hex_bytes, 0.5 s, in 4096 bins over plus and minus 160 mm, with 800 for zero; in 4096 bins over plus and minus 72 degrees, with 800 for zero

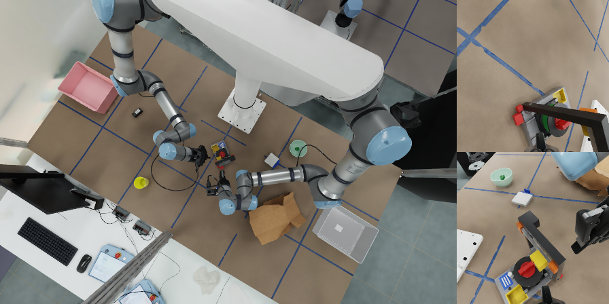R -119 1149 106, 56 83 -3, -22 12 -97, 0. L -42 1222 16, -12 81 57, -2 -58 82, 0. Camera 1362, 0 99 12, 100 0 0

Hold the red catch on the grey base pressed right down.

C1578F8257606D7AA8FFD7CA75F8D37D48057AAFF4
